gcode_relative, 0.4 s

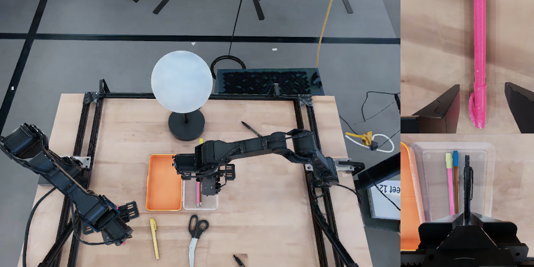R -13 -30 75, 0 1 -100, 1 -100 -1, 10. L -157 286 37, 1 0 -100, -32 95 -1, 39. Camera -295 6 1051, 42 -1 -91, 1 -100 1

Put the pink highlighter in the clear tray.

T1 G91 G1 X-1.4 Y-0.1 Z-7.5 A0.0 B0.0 C-0.1 S0.0
T2 G91 G1 X-4.1 Y-1.3 Z-6.4 A0.4 B-0.1 C-0.4 S39.5
